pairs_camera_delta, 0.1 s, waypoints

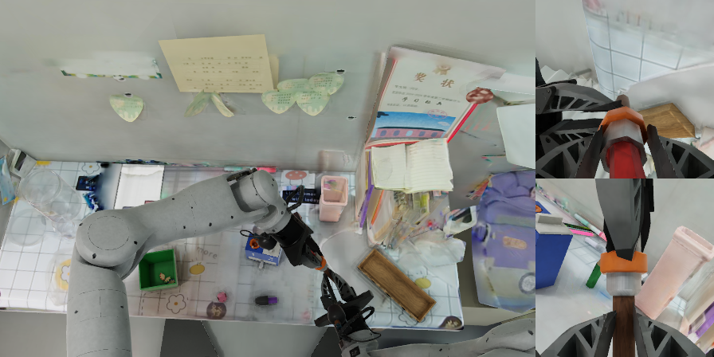R 144 226 1127, -28 -73 62, 79 -54 -28, 15. L 120 196 1111, 61 63 47, 7 -64 77, 34. Camera 1227, -1 -41 -91

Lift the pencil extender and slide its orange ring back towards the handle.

R: position x=-1 y=-1 z=-1 rotation rx=+0.0 ry=-0.1 rz=+0.0 grip=-15 | L: position x=+0 y=+1 z=+0 rotation rx=+0.2 ry=-0.3 rz=+0.3 grip=+10
